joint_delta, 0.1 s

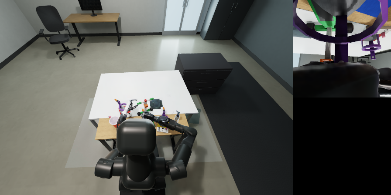R joints -58 -40 66 -3 -104 -4 -17, 496 0 167, 74 35 -57, -42 91 0, 20, tips -54 94 165, -58 134 178, -50 91 113, -69 94 108, -86 95 101. L joints -36 1 11 6 21 3 -18, 567 73 229, 31 -93 -20, 86 18 48, 45, tips -5 113 152, -4 179 160, 16 107 102, 27 112 103, 43 113 105. Camera -95 -35 1141, 63 1 -78, 2 -100 0

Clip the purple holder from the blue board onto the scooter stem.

R502476507508504511476480t500500500 L498493492506511494509505t500501500i500500500
